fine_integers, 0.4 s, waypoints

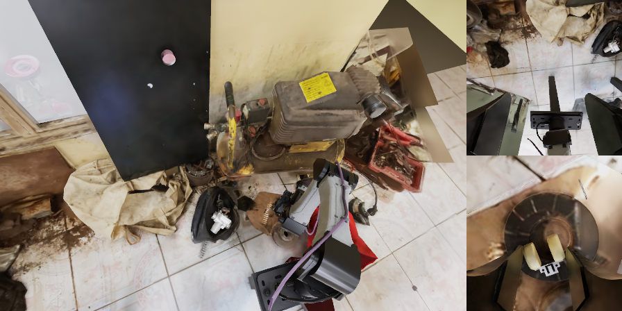R 234 -442 32, 45 -46 -77, -72 -70 0, 51. L 281 277 768, 47 1 -88, 2 -100 0, 87. Camera 54 -5 1014, 42 -25 -87, -26 -95 14
23374,-44235,3233,25134,-10677,9116,5052,28104,27675,76839,-30416,-341,-7598,8700

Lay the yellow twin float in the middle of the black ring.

23928,-45606,3947,24345,-10874,9776,984,28091,27675,76850,-30416,-344,-7600,8700
